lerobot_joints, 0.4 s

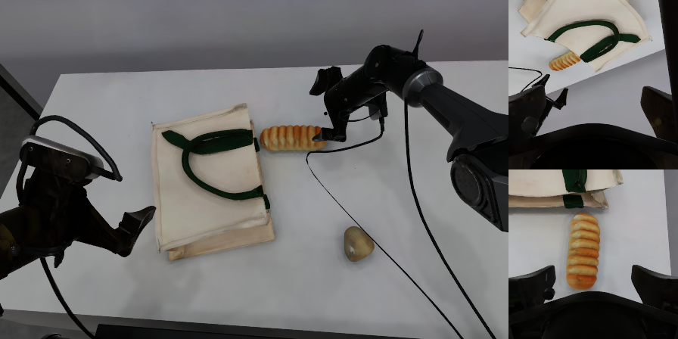R joints 16 145 -119 31 49 85, 513 -10 112, 23 51 -83, 95 7 31, 99. L joints -10 38 -39 -5 50 23, 206 263 317, 69 -18 -70, 42 89 18, 99. Camera 3 -2 733, 51 16 -85, 10 -99 -13
{"right_j1.pos": 15.8, "right_j2.pos": 145.3, "right_j3.pos": -119.0, "right_j4.pos": 31.4, "right_j5.pos": 48.7, "right_j6.pos": 84.9, "right_grip.pos": 99, "left_j1.pos": -9.6, "left_j2.pos": 37.9, "left_j3.pos": -38.5, "left_j4.pos": -4.5, "left_j5.pos": 49.6, "left_j6.pos": 23.2, "left_grip.pos": 100}

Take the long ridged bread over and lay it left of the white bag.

{"right_j1.pos": 16.7, "right_j2.pos": 150.9, "right_j3.pos": -127.7, "right_j4.pos": 29.2, "right_j5.pos": 53.5, "right_j6.pos": 89.4, "right_grip.pos": 100, "left_j1.pos": -9.6, "left_j2.pos": 37.9, "left_j3.pos": -38.5, "left_j4.pos": -4.5, "left_j5.pos": 49.6, "left_j6.pos": 23.2, "left_grip.pos": 100}
